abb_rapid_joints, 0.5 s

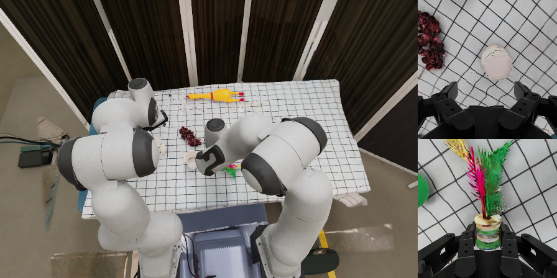R joints 50 13 -14 -148 9 160 103, 365 0 46, 0 -1 -100, -86 50 0, 31. L joints 1 5 2 -138 0 143 103, 494 281 139, -1 0 -100, -59 81 1, 85. Camera -145 27 1184, 49 0 -87, -3 -100 -2
T_ROB_R: MoveAbsJ [49.8,13.2,-13.9,-147.8,8.6,160.2,103.4], vmax, fine, tool0;
T_ROB_R: g_MoveTo 30.7;
T_ROB_L: MoveAbsJ [1.4,5.3,2.2,-137.7,-0.1,142.8,102.6], vmax, fine, tool0;
T_ROB_L: g_MoveTo 84.7;

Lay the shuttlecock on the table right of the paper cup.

T_ROB_R: MoveAbsJ [48.6,15.7,-12.1,-147.7,11.1,162.7,101.6], vmax, fine, tool0;
T_ROB_R: g_MoveTo 5.0;
T_ROB_L: g_MoveTo 85.0;
